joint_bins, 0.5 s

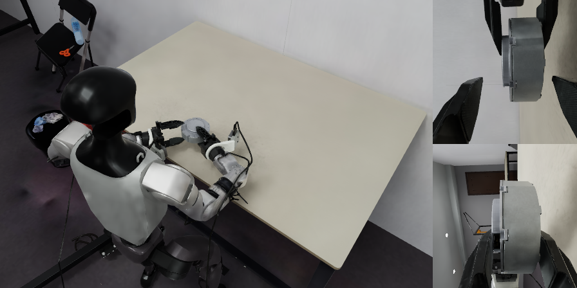R joints -22 -8 -17 20 97 75 -8, 316 -16 87, 47 88 -5, -3 -4 -100, 42. L joints -8 44 -40 -15 53 -1 11, 293 34 94, 74 -68 -3, -3 2 -100, 65. Camera -327 -442 877, 59 33 -74, 48 -88 -1

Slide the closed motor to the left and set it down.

128 128 128 128 128 128 128 62 115 115 123 140 130 130 122 204
